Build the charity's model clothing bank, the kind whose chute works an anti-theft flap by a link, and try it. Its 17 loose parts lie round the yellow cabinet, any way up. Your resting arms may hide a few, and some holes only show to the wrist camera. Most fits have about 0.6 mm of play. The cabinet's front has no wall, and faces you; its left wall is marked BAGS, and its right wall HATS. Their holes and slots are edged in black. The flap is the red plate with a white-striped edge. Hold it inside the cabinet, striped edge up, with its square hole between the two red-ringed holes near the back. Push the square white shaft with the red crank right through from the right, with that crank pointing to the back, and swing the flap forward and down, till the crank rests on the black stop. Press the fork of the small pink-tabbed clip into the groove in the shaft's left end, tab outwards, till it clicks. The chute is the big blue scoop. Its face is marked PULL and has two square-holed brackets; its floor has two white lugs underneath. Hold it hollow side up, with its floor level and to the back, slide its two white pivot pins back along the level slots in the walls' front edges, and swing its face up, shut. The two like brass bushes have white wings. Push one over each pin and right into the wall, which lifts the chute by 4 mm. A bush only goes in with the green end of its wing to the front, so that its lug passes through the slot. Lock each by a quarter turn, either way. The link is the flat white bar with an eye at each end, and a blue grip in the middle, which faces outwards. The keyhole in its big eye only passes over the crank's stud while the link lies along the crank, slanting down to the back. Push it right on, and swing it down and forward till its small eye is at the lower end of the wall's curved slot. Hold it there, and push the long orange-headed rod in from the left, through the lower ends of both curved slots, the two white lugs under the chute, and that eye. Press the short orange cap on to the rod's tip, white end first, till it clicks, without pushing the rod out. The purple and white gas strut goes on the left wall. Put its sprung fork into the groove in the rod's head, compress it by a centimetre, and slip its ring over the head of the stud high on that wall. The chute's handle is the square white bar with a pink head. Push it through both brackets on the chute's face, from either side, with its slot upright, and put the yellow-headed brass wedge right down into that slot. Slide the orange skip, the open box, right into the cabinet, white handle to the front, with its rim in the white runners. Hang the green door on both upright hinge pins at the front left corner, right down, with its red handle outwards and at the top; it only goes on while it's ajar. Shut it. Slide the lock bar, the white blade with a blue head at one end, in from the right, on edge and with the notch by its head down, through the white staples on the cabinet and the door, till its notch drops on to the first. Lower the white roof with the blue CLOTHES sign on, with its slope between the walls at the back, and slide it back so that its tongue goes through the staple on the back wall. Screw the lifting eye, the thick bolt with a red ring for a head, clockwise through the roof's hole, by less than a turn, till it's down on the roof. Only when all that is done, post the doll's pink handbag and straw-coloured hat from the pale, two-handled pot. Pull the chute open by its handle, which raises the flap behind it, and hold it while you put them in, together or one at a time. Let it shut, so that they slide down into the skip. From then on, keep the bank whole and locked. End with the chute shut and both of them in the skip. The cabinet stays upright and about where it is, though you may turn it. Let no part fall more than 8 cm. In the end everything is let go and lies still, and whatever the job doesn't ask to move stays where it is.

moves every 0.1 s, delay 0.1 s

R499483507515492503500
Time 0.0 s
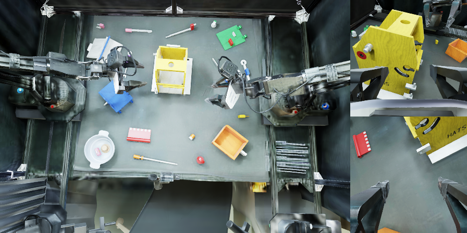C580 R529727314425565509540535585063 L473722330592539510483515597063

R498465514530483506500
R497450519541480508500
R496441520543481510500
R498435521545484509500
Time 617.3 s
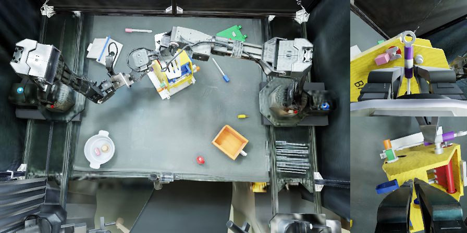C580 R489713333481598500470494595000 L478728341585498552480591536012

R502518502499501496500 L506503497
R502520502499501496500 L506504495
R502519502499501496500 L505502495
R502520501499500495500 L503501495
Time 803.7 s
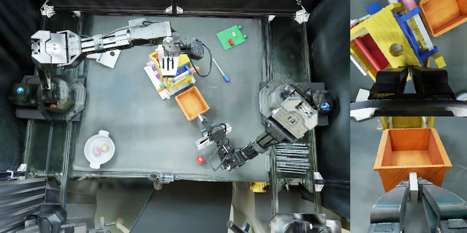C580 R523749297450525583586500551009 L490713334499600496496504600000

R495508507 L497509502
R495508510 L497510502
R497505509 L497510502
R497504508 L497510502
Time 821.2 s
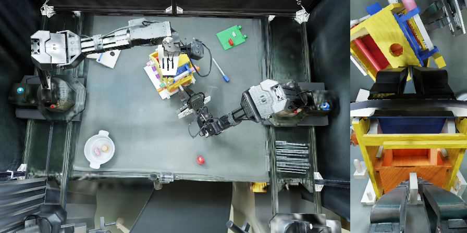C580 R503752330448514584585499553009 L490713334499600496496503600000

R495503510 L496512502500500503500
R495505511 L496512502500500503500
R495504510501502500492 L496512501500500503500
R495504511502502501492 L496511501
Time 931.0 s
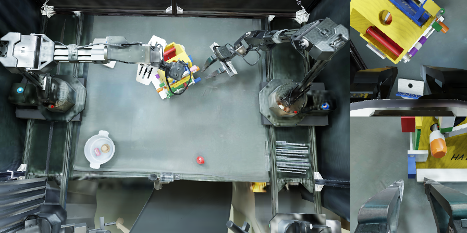C580 R529748340427553456447497584027 L475712338499595532542471586034

R503452518531507500500 L446525515519536519500
R490442513529510507500 L447528515517536521500
R482439505524511512500 L448530515516536522500
R476437498515513517500 L447532515515535525500
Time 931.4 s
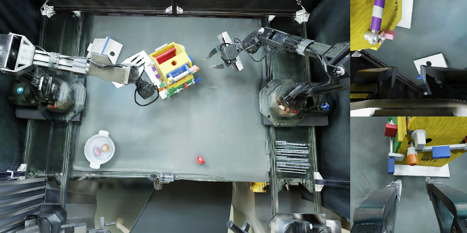C580 R529731346423561482455467583031 L456723344496585553582473551034

R474436493509514519500 L448533515514535526500
R475436487502515521500 L447533516513534527500
R475436483497515523500 L447533516512533528500
R477440476487516522500 L446533516511532530500
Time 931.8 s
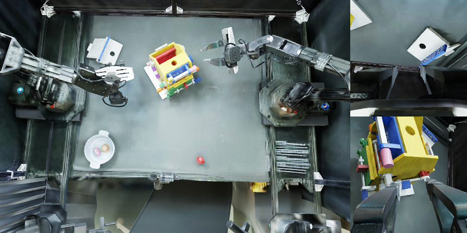C580 R521708344409542503479449583031 L439735349495574567600499508034

R478444471480516520500 L446533516510531531500
R479466460473514510500 L452526514508525527500
R478483452469511501500 L460519512506519522500
R481501447474506493500 L475510507504511513500
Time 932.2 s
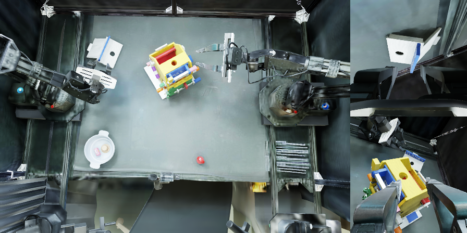C580 R514693333405527512503468595031 L423745354496565576591533476034

R487503463485501493500 L487504504502505506500
R489511462487498488500 L493501502501502503500
R490515454487495484500 L494500502
R491522435486491480500 L495499503
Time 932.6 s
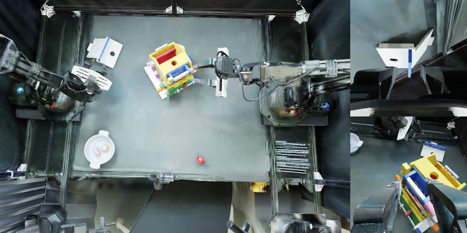C580 R510697320409540509503486599031 L419747355497564577587540471034

R494524427489486479500 L495499502
R497522430494484479500 L494499502
R498520431498481480500 L494499502
R500519429500479480500 L495499502
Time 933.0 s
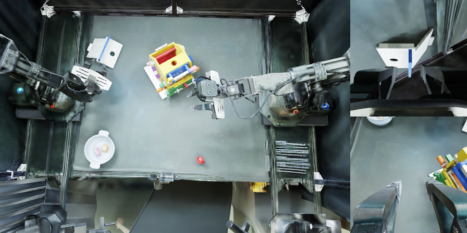C580 R509708297423563491485496599031 L419747355497564577587540470034

R500514440501480484500 L494499503
R500510450502482488500 L495499502
R499501470501489494500 L495499502
R497496484500495498500 L494499503
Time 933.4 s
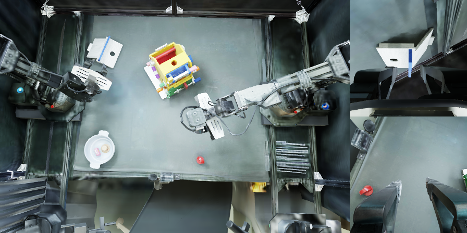C580 R510716279441578477463499593031 L419747355497564577587540470034

R496492492 L494499503
R496493494 L494499503
R496492495 L494499503
R496492495 L494499502
R496492494 L495499502
R496492495 L495499502
R496492494 L494500503
R496492495 L494499503
R496491495 L495499503
R496492495 L494499503
R496492494 L495499502
R496492495 L495499502
R496491495 L495499502
R496492495 L494500503
R496492495 L495499502
R496491495 L495499502
R496491495 L495499502
R496492495 L494499502
R496491495 L494499503
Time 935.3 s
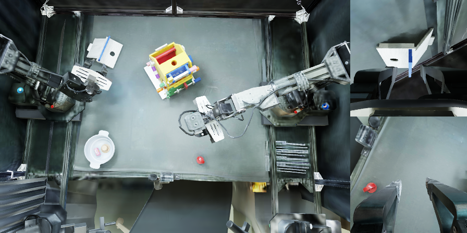C580 R511717277444579476461500592031 L419747355497564577587540470034

R496492495 L495500502
R496492495 L496500502
R496491495 L496500502
R496491495 L496500502
R505490506500504501500 L496500501
R514488517500509501500 L496500501
R520482525500511501500 L496500502
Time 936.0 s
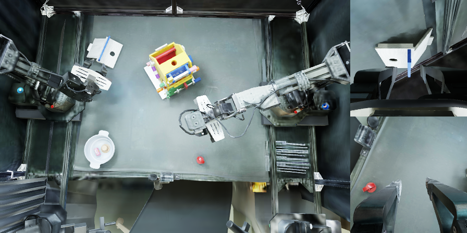C580 R512716279443579478464500593031 L419747355497564577587540470034

R520479530500510502500 L496500502
R519476532500510502500 L496499501
R514483524500508502500 L496500502
R514482523500507502500 L496500502
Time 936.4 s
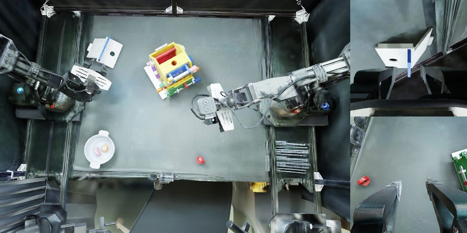C580 R519709289440578485475499597031 L419747355497564577587540470034

R516481526500507501500 L497500501
R518478531500509501500 L496500502
R513483524500507501500 L496499502
R514484523500506501500 L496499502
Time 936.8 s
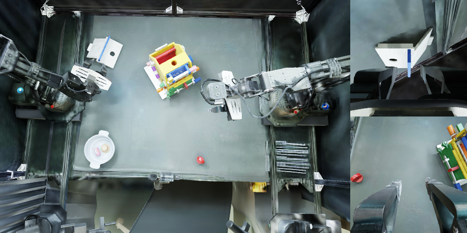C580 R525703298437577491484499599031 L419747355497564577587540470034

R516482525500507501500 L496500502
R519480531500509501500 L496500501
R514484523500507500500 L495500502
R514483522500507501500 L496500502
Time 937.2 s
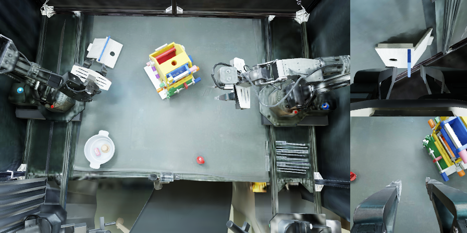C580 R531698307436577496493499600031 L419747355497564577587540470034

R513481522500507501500 L496500502
R513480524500507502500 L496500502
R510480520500506502500 L497500501
R506483514500504502500 L496500501
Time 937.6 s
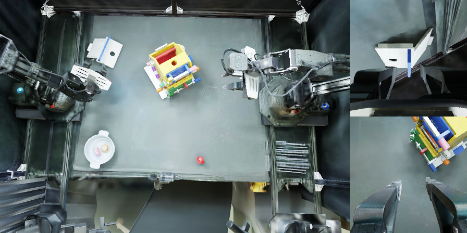C580 R537694315436577502502499600031 L419747355497564577587540470034

R504485511500504502500 L496500502
R502486510500504502500 L496500502
R502487509500504501500 L496500502
R501488508500504501500 L496500501
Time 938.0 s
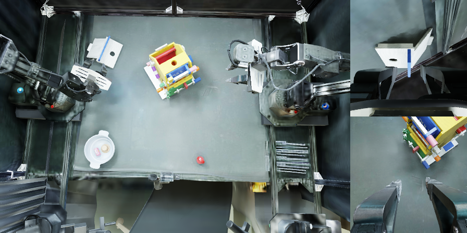C580 R540691319436576505507500600031 L419747355497564577587540470034

R501489507500503502500 L496500501
R501489507500503502500 L498500501
R501489507500504502500 L498499502
R500490506500503501500 L497499501
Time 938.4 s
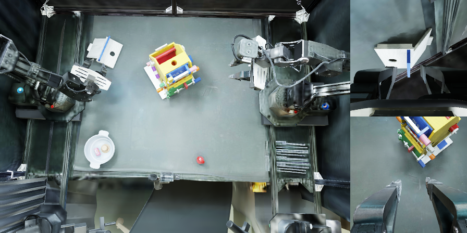C580 R541689322435576507511500599031 L419747355497564577586540470034

R498490503 L497500501
R497492502 L498500501
R496493501 L497499501
R497494501 L498500501
